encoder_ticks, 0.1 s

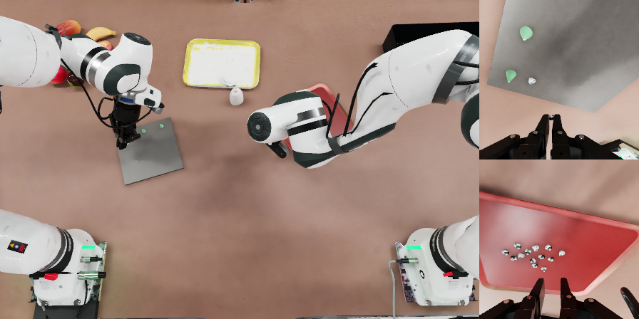R joints 27 29 29 -121 -63 116 -33, 407 -179 68, 44 -45 -78, 72 69 1, 22. L joints -16 15 -10 -134 10 114 11, 324 401 72, -45 34 -82, -69 -72 8, 8. Camera -93 15 1045, 35 1 -94, 0 -100 -1
2355,2374,2376,672,1332,3372,1672,22,1861,2221,1935,528,2163,3346,2179,8

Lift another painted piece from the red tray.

2402,2434,2347,721,1277,3313,1688,22,1836,2246,1942,540,2206,3356,2118,0
